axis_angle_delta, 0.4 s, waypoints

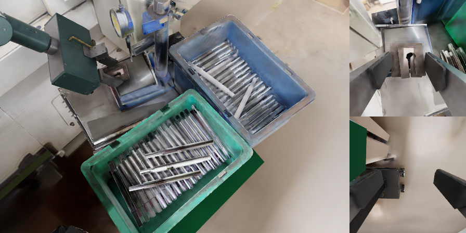R 426 -415 173, -1 1 -100, 3 -100 -1, 80. L 579 224 77, 41 -45 -79, -73 -69 1, 49. Camera 289 -81 668, 39 19 -90, 46 -89 1

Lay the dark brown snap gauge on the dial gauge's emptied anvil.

right position: -0.1 -0.2 -0.1; rotation: -0.84 0.17 -0.52 0.1
left position: 1.3 -1.1 -0.7; rotation: 0.46 0.03 -0.89 0.3; gripper: 3.9
